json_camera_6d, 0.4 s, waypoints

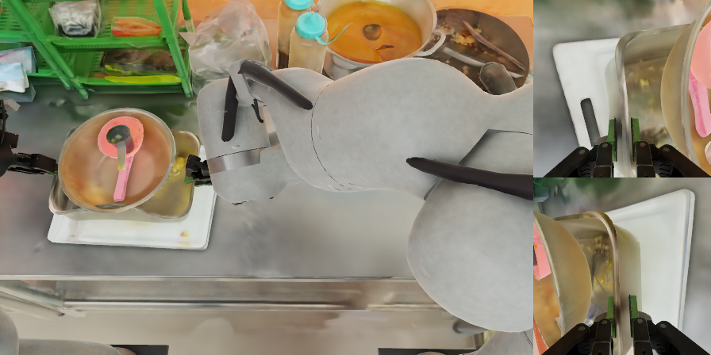R -148 2 907, -65 12 75, 73 35 58, 17. L -436 -15 934, 60 17 78, 79 -3 -61, 18. Camera 924, -2 -43 -90
{"right": {"position": [-0.148, 0.002, 0.907], "rotation": [0.195, -0.928, 0.317, 0.734, 0.352, 0.580], "gripper": 0.017}, "left": {"position": [-0.436, -0.015, 0.934], "rotation": [0.077, -0.985, 0.156, 0.795, -0.034, -0.606], "gripper": 0.018}}

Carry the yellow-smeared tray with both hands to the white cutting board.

{"right": {"position": [-0.144, 0.000, 0.908], "rotation": [0.198, -0.931, 0.307, 0.742, 0.347, 0.574], "gripper": 0.000}, "left": {"position": [-0.435, -0.016, 0.930], "rotation": [0.081, -0.984, 0.162, 0.785, -0.037, -0.618], "gripper": 0.000}}
